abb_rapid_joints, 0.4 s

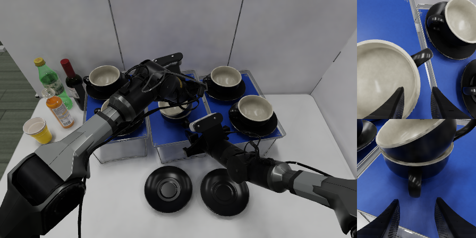R joints 39 100 -50 23 -17 -21, 387 -35 175, 75 47 -46, 52 -85 -1, 36. L joints -37 116 -115 6 54 -42, 453 -14 256, 53 -33 -78, -5 -93 35, 28. Camera 1 8 732, 61 0 -79, 0 -100 0
T_ROB_R: MoveAbsJ [39.5,99.8,-50.4,23.2,-16.6,-20.7], vmax, fine, tool0;
T_ROB_R: g_MoveTo 36.3;
T_ROB_L: MoveAbsJ [-37.3,116.3,-115.4,5.7,53.8,-41.8], vmax, fine, tool0;
T_ROB_L: g_MoveTo 27.8;

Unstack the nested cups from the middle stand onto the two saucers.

T_ROB_R: MoveAbsJ [40.2,100.9,-50.9,23.5,-19.8,-20.8], vmax, fine, tool0;
T_ROB_L: MoveAbsJ [-37.5,117.2,-116.7,5.6,54.8,-42.2], vmax, fine, tool0;
T_ROB_L: g_MoveTo 28.7;
